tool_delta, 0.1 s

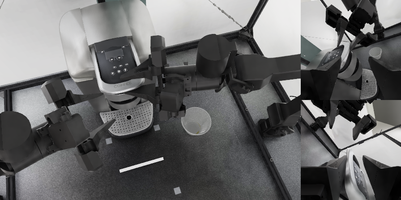R -50 460 257, -99 11 -4, -12 -90 43, 34. L -96 463 199, 74 30 60, 39 53 -75, 56. Camera 813, 0 90 43, 100 0 0

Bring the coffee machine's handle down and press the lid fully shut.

R500486500497500487501 L500500500500500500501
